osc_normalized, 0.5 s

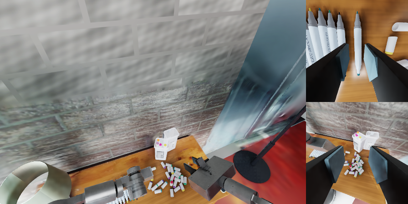R 362 -160 270, 67 48 -57, 58 -82 0, 41. L 372 82 44, 21 3 -98, 35 -93 5, 24. Base. Camera 71 0 879, 75 0 -66, 0 -100 0

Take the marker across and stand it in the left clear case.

[0.000, 0.000, 0.000, 0.000, 0.000, 0.000, 0.02, -0.007, -0.009, -0.023, -0.007, 0.002, -0.001, 0.42, 0.000, 0.000, 0.000]
